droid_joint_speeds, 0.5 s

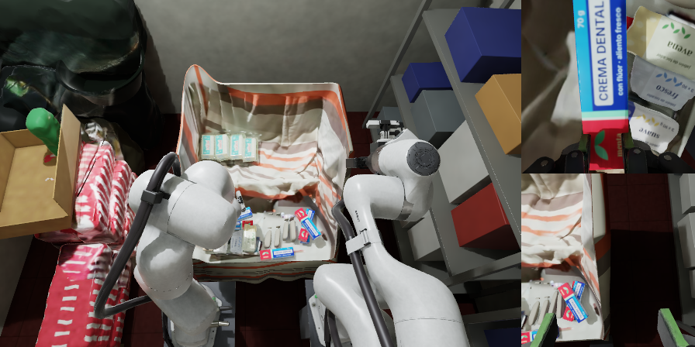R joints -4 -63 -6 -160 -3 126 -6, 349 -313 407, 48 -2 -87, -1 -100 2, 91. L joints -43 10 16 -161 -79 171 125, 320 158 9, 7 -15 -99, -94 -33 -1, 30. Camera -135 39 1240, 48 -3 -88, -3 -100 1

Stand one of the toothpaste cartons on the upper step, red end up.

[0.00, 0.00, 0.00, 0.00, 0.00, 0.00, 0.00, 0.00, -0.02, -0.06, 0.02, -0.03, 0.17, 0.00, -0.17, 1.00]
